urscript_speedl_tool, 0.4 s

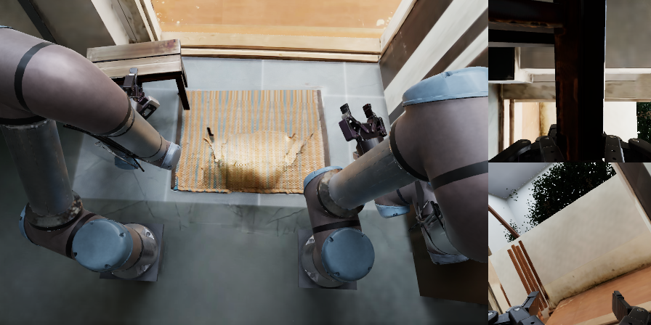R 310 827 453, -25 -6 97, 85 46 25, 87. L -361 940 626, -1 0 100, 0 -100 0, 49. Camera 1170, 0 95 32, 100 0 0

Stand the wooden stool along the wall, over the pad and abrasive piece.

speedl(in_tool([0.000, 0.000, 0.000, 0.00, 0.00, 0.00]), a=5) # right
rq_move(0) # right
speedl(in_tool([0.134, 0.008, -0.076, 0.01, 0.03, 0.01]), a=5) # left
rq_move(228) # left
